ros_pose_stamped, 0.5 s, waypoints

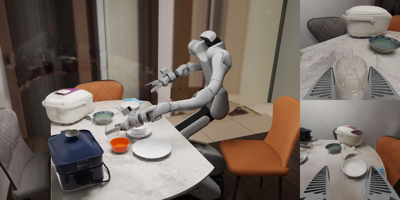R 349 -265 159, 92 -1 -38, 0 -100 1, 119. L 754 150 55, 61 -62 -50, -71 -70 0, 103. Camera 1067 1677 817, -33 -88 -34, -94 35 0
right_pose: {position: {x: 0.3491, y: -0.2646, z: 0.1588}, orientation: {x: 0.831, y: -0.001, z: 0.556, w: 0.003}}
right_gripper: {position: 0.1193}
left_pose: {position: {x: 0.7543, y: 0.1502, z: 0.0545}, orientation: {x: 0.797, y: -0.336, z: 0.464, w: 0.193}}
left_gripper: {position: 0.1027}

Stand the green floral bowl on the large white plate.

right_gripper: {position: 0.1192}
left_pose: {position: {x: 0.7456, y: 0.1604, z: 0.0632}, orientation: {x: 0.800, y: -0.332, z: 0.462, w: 0.193}}
left_gripper: {position: 0.1184}
